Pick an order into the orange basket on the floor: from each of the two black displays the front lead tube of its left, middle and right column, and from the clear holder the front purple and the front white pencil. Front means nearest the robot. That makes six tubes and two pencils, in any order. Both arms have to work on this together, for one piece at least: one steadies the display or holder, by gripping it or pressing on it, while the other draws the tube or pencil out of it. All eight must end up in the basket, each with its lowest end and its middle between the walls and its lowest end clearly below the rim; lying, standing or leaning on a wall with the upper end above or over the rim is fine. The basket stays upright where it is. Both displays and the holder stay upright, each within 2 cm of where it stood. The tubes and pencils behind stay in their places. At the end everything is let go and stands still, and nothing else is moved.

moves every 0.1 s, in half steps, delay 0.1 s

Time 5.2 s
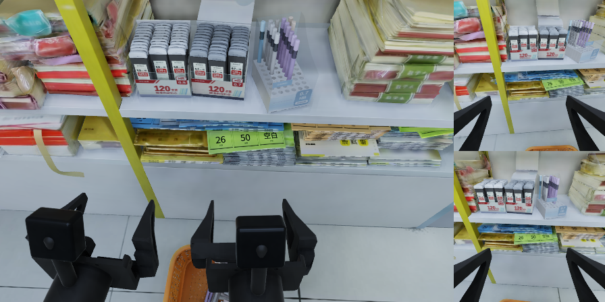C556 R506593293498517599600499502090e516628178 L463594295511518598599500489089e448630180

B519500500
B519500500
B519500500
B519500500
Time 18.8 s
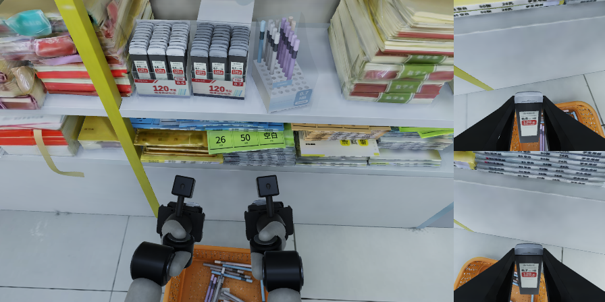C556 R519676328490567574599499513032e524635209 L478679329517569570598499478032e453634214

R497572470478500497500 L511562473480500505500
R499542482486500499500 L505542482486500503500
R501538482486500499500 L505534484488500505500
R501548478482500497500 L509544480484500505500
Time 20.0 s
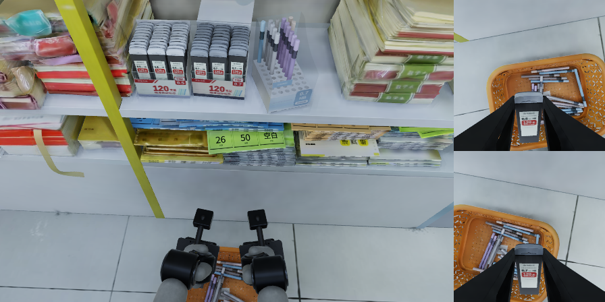C556 R518709311495590543599499514032e524633214 L483710311510591540598498478032e460631220

R498562458476500497500 L517548469480500503500
R501538474486500497500 L511528481488500503500
R497530480488500499500 L503524488490500504500
R497528484486502499500 L504524492490500504500
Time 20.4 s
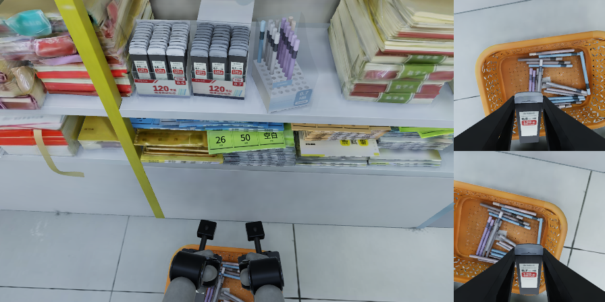C556 R518718303496595530599500514032e523631218 L484719304508596527598498479032e464628224

R497534478486500497500 L505526488488502505500
R497528482490500498500 L504520494492502504500
R498520490492500498500 L502510504496500504500
R500514494494500498500 L502504508498500504500
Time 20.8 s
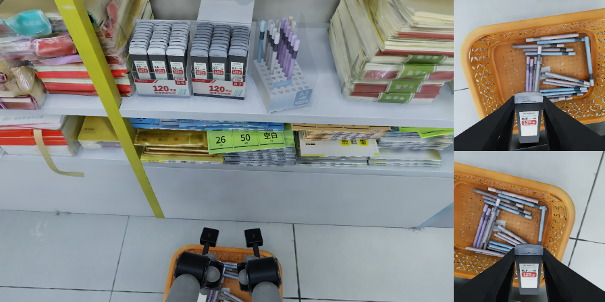C556 R518725298498598520599500513032e522629222 L485726299507598517598497479032e466624231

R496504502 L503498512
R496504502498500500500 L501498514502502504500
R498510498 L498500510500500504500
R498510496498500498500 L504500508
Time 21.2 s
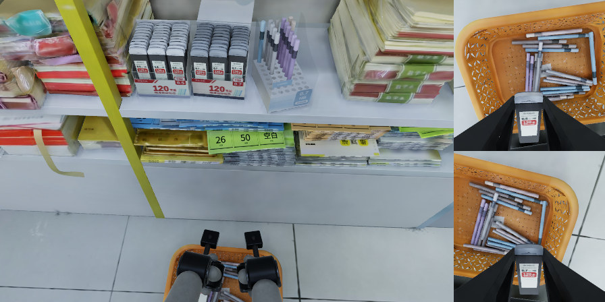C556 R518727297498599517599500513032e522627225 L485728298506599514598498479032e467619237

R498514494496498498500 L504504508500502504500e510516498
R496514494 L504508504498502502500e506522496
R498514496496500500500 L500510504
R496508502 L500508500
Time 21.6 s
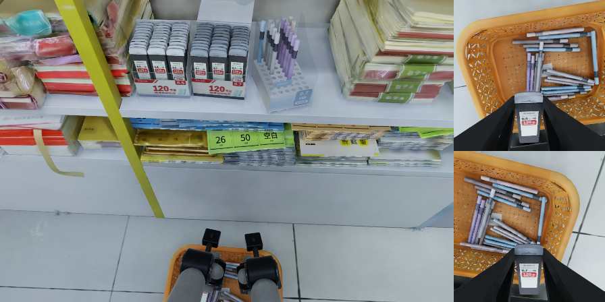C556 R519729296499599515599499513032e522628226 L485729298504599513598499478032e468620238

R494504498 L502500506
R498498506 L502498506
R496500506 L502498506
R496500504 L498500504
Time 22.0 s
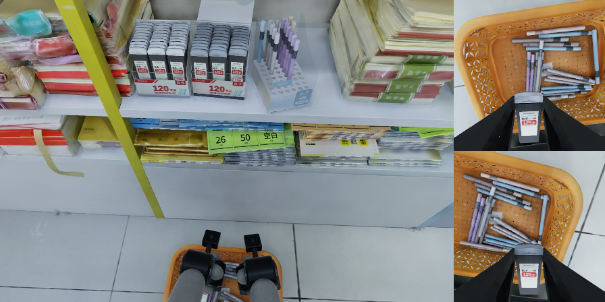C556 R518730295499599513599499513032e522629227 L485729298504599513598499479032e468620238

R496500502 L498500504e502496506
L500500504e502496508
hold
L494500506
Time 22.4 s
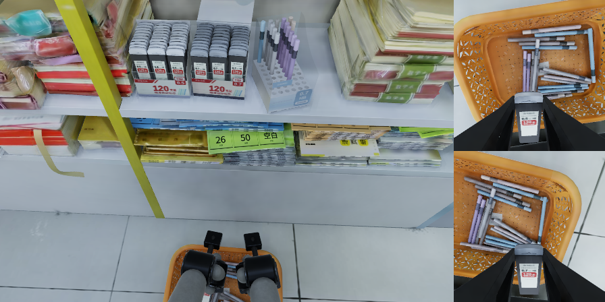C556 R518729296499599514599499513032e522628227 L487729297505599512598497479032e468620238

L496500506
L496500502
hold
L498504498e506500502
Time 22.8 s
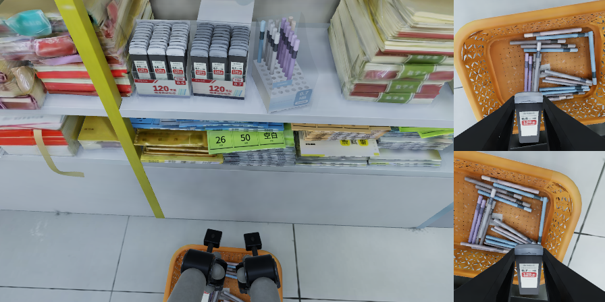C556 R518729296499599514599499513032e522628227 L486729299505599514598499478032e468620238

L500508492e508496504
L504504498
L506500504
L506500502
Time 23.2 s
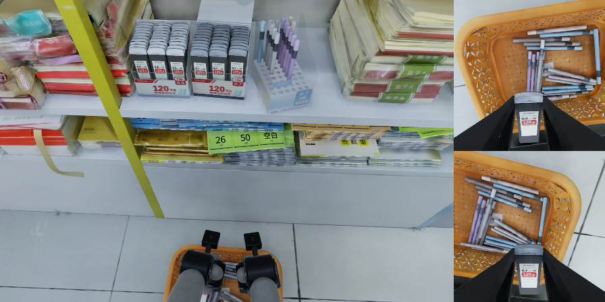C556 R518729296499599514599499513032e522628227 L485729298503599513598500479032e467620238

L504500500
hold
L498504498e506498504
L498506494e506496506
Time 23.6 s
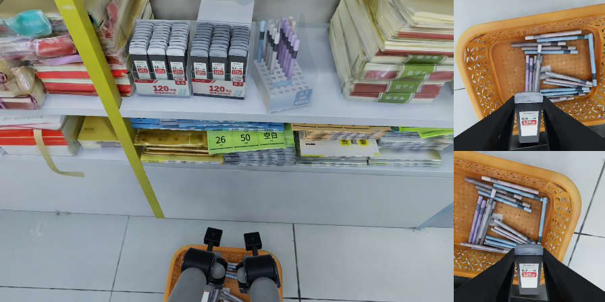C556 R518729296499599514599499513032e522628227 L486728299504599514598499478032e468620238

hold
L498500506
hold
hold
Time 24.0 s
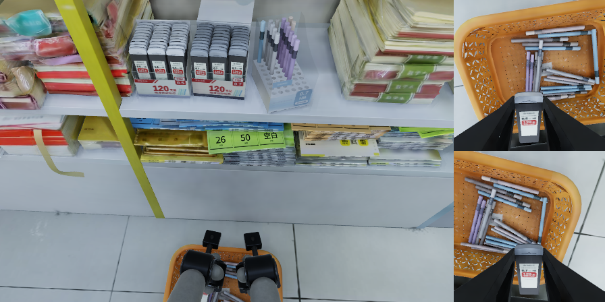C556 R518729296499599514599499513032e522628227 L485730298503599513598499479032e468620238

L508500502
L506500502
hold
hold
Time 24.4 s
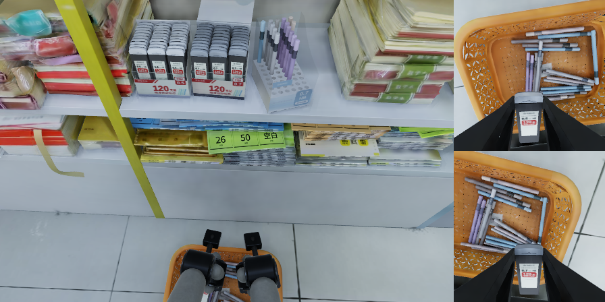C556 R518729296499599514599499513032e522629227 L486729298504599513598499478032e468620239

hold
R496530498 L494532498
R490558496 L488558495
R490550494 L494552492
R494544496 L498550492
